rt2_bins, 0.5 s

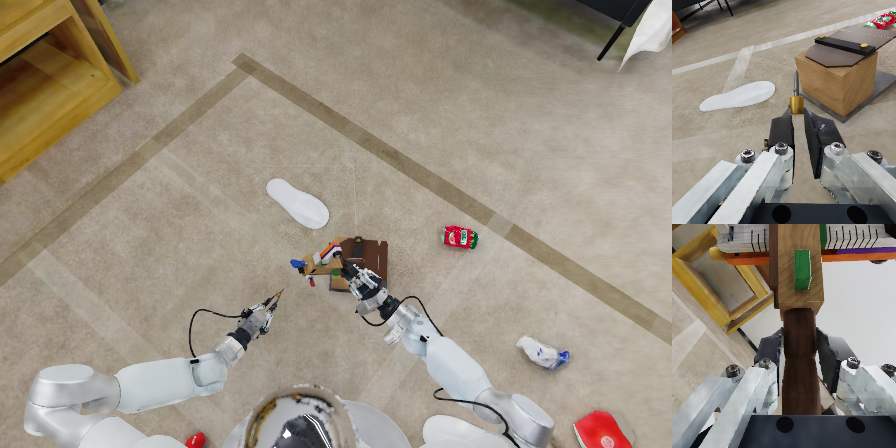R 511 -73 360, 63 72 29, 25 -53 81, 24. L 458 119 218, 79 -53 -32, -61 -75 -27, 10. Camera 80 -30 1531, 43 -2 -90, -1 -100 2

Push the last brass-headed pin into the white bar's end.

0 128 128 128 128 128 128 255 124 87 190 106 70 129 255
